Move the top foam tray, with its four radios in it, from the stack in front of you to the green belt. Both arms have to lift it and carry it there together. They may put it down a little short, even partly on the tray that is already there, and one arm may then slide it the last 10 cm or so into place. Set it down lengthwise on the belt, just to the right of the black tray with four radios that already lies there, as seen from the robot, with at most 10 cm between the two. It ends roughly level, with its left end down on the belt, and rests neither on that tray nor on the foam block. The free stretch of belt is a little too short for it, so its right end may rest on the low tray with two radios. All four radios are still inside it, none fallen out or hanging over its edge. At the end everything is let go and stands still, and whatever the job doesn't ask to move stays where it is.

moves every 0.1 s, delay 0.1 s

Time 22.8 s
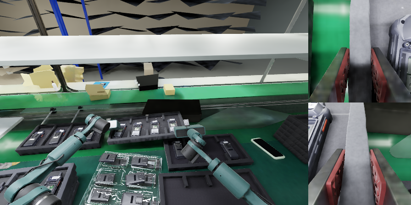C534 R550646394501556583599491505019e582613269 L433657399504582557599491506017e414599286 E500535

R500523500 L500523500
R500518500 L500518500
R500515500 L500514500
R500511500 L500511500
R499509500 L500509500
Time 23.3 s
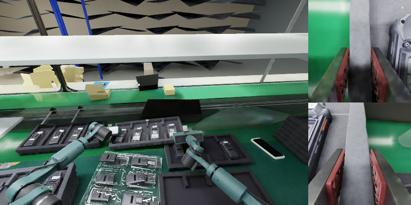C534 R550656394500556583599491506019e581614268 L433667399504582557599491506017e415599286 E500535

R500508500e495501497 L500508500
R500507500 L500506500
R499505500 L500504500
R500504500 L500503500
L500502500
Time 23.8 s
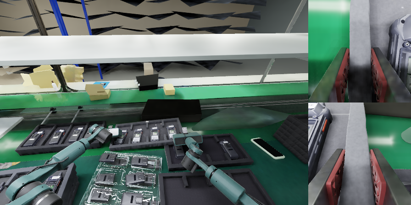C534 R550658394500556583599491506019e580614268 L433670399504582557599491506017e415598287 E500535

hold
hold
hold
R500500500500500501514 L500501499500500499514
R500500500500500501513 L500501500500500499511
R500500500500500500507 L500501500500500500505
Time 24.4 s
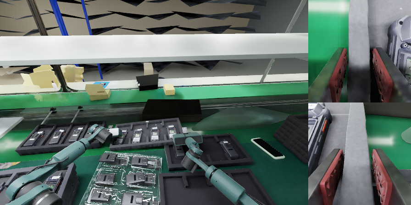C534 R550658394500556583599491505032e580614268 L433669400505581558599491505029e415598287 E500535

hold
hold
hold
R499491498 L499490499
R498482497 L498481497
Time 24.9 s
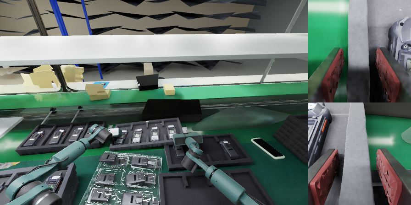C534 R549657394500556583599491505032e581615267 L434668400505581558599491505028e415599286 E500535

R498471494 L498473493
R499464490 L498466490
R501462479500500500505 L500464478499500500506
R503462469500500500505 L502463468499500500506
R504466466500500501507 L504469465500500500509
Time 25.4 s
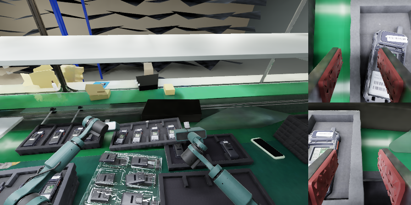C534 R549638385500556583599491506037e581618263 L433648391505582558599490505033e414607280 E500535

R505470466500500501506 L505471466500500500507
R504476472500500500505 L504477471499500500507
R503481478 L503482478500500500505
R502490488 L501491488
R501498497 L500499497
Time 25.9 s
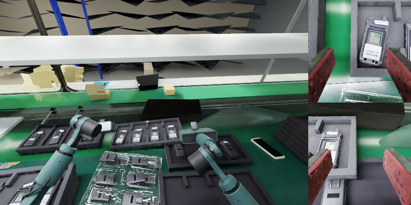C534 R552626372500556583600492505045e582623256 L434636378505581558599490506045e415614274 E500535

R500500500
hold
hold
hold
hold
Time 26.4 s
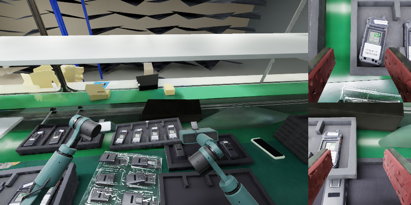C534 R552626372500556583600492505045e582623256 L434637378505581558599490506045e415614274 E500535

hold
hold
hold
hold
hold
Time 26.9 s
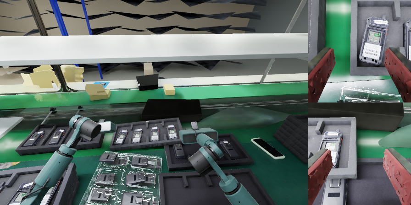C534 R552626372500556583600492505045e582623256 L434637378505581558599490506045e415614274 E500535

hold
hold
hold
hold
hold
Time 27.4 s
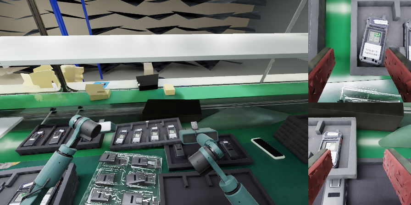C534 R552626372500556583600492505045e582623256 L434637378505581558599490506045e415614274 E500535

done
